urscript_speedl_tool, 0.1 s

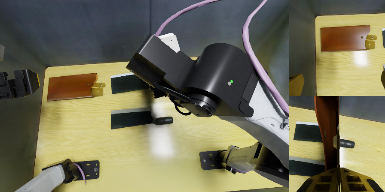R 56 392 175, -6 85 52, 97 -9 25, 2. L -355 398 157, -4 89 46, 100 0 10, 91. Camera 697, 0 96 28, 100 0 0

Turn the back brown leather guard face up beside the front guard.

speedl(in_tool([0.000, 0.000, 0.000, 0.06, 0.02, 1.73]), a=5) # right
rq_move(255) # right
speedl(in_tool([0.000, 0.000, 0.000, 0.00, 0.00, 0.00]), a=5) # left
rq_move(6) # left
